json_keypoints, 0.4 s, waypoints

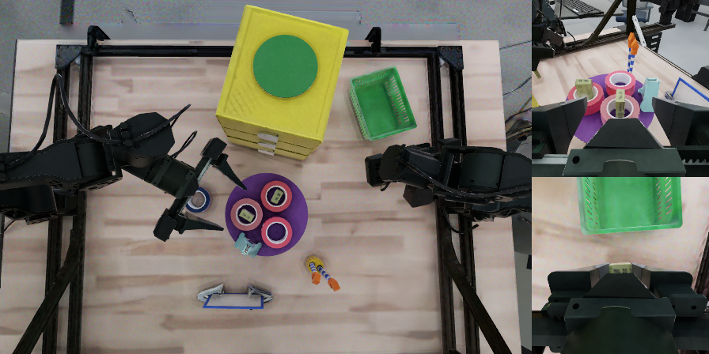R 103 -294 60, 36 8 -93, 22 -98 0, 25. L -10 61 179, -48 -80 -36, -86 51 1, 78. Camera 1 3 699, 8 -2 -100, 0 -100 2
{"right": {"points": [59.4, -303.5, 171.1, 97.9, -272.1, 59.6, 107.7, -316.0, 59.6]}, "left": {"points": [47.2, 157.1, 221.9, -52.3, 85.8, 179.0, 32.5, 35.9, 178.1]}}

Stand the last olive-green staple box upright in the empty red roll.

{"right": {"points": [59.3, -304.3, 216.9, 99.4, -279.6, 105.4, 106.2, -310.2, 105.4]}, "left": {"points": [47.3, 157.0, 222.0, -52.5, 85.9, 179.2, 32.8, 35.7, 178.2]}}
